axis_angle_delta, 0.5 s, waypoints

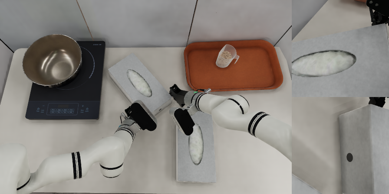R 493 -74 46, 46 40 -79, 61 50 61, 0. L 416 53 47, 61 -14 -78, -68 -61 -42, 0. Camera 158 -1 858, 37 3 -93, 1 -100 -3

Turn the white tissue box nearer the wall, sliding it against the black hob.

right position: -5.3 4.6 0.4; rotation: 0.18 0.62 -0.76 10.5
left position: -2.1 4.4 0.4; rotation: 0.28 0.21 -0.94 12.9
